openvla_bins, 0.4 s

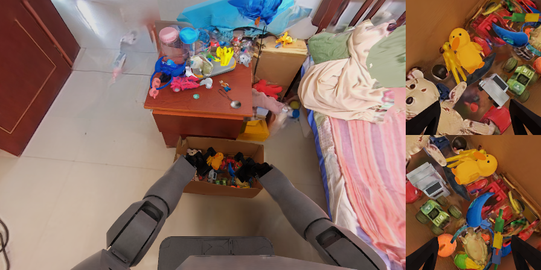R 196 181 1069, -37 7 93, 70 -63 33, 74. L 19 156 1087, 43 14 89, 58 72 -39, 71. Base. Camera 1244, 0 -47 -88

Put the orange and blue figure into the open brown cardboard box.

124 124 122 126 129 129 167 130 124 124 128 126 128 203 128 128 128
